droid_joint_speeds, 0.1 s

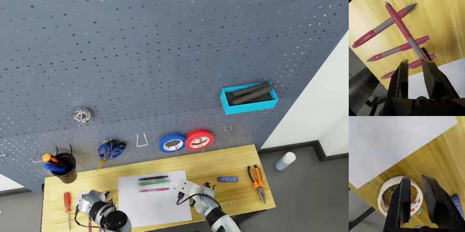R joints -45 -29 43 21 -5 49 36, 309 -139 51, 27 13 -95, 87 -46 19, 16. L joints -72 2 102 28 31 64 30, 270 233 53, 1 7 -100, 94 -34 -2, 19. Camera 73 -33 1132, 49 -3 -87, -5 -100 1

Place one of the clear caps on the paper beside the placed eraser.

[0.11, -0.15, -0.36, 0.09, 0.20, 0.21, 0.04, 0.79, -0.15, -0.01, 0.42, 0.00, -0.23, -0.56, 0.43, 0.76]
